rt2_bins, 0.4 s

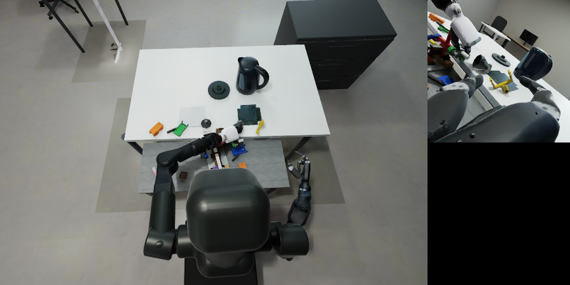R 355 -360 156, 75 66 -2, 57 -64 51, 46, tips -1 94 169, -4 160 182, -10 98 117, -31 99 119, -48 100 120. L 524 -72 30, 35 8 -93, 23 -97 0, 10, tips -7 116 156, -7 154 165, 8 110 110, 33 113 109, 41 114 111. Camera 40 24 1092, 40 1 -92, -2 -100 -2

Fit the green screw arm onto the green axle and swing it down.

0 128 128 128 128 128 128 111 128 128 128 128 128 128 128 128 128 128 128 128 128 128 128 128 136 129 128 128 128 255 128 128 128 128 128 128 128 128 128 128 128 128 128 128 128
